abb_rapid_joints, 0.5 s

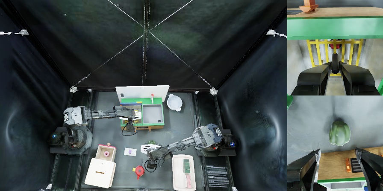R joints 16 20 6 -20 73 -58, -39 -67 85, 35 -5 -94, 13 99 -1, 62. L joints 18 16 14 14 57 97, 176 91 68, 21 1 -98, -4 100 0, 11. Camera -219 17 1239, 44 -1 -90, 1 -100 2
T_ROB_R: MoveAbsJ [15.5,19.8,5.7,-20.2,73.1,-58.2], vmax, fine, tool0;
T_ROB_R: g_MoveTo 62.2;
T_ROB_L: MoveAbsJ [18.1,15.7,13.6,14.4,57.1,97.3], vmax, fine, tool0;
T_ROB_L: g_MoveTo 11.5;

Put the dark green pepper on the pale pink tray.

T_ROB_R: MoveAbsJ [14.1,23.5,7.7,-21.6,66.8,-58.5], vmax, fine, tool0;
T_ROB_R: g_MoveTo 63.2;
T_ROB_L: MoveAbsJ [18.0,15.7,13.4,14.4,57.0,97.4], vmax, fine, tool0;
T_ROB_L: g_MoveTo 0.0;
